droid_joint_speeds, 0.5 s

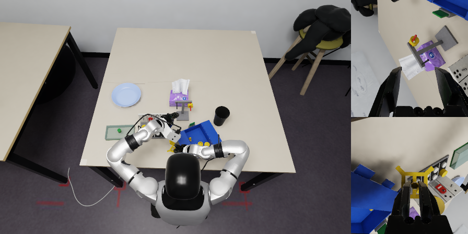R joints -94 -52 89 -40 -14 21 43, 223 30 103, 29 53 -80, 7 82 57, 10. L joints -95 71 -65 -17 -2 9 -47, 347 39 230, 62 -53 -57, -32 50 -81, 45. Camera -117 40 1077, 48 0 -87, 2 -100 1

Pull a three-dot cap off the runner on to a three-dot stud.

[-0.08, 0.50, -0.04, 0.24, -0.04, -0.01, 0.24, 1.00, 0.29, 0.80, 0.18, -0.42, -0.52, -0.28, 0.06, 0.43]
